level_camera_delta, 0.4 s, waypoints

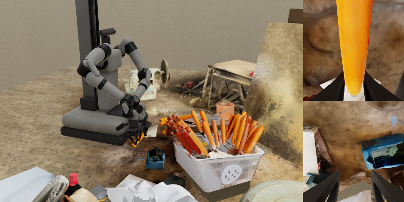R -83 751 1391, 17 98 -6, 34 0 94, 44. L -55 845 1665, 4 98 18, -89 -4 45, 25. Camera 941, 0 34 94, 100 0 0

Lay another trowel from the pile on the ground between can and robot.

R500500500500500500501 L498546488500501499475
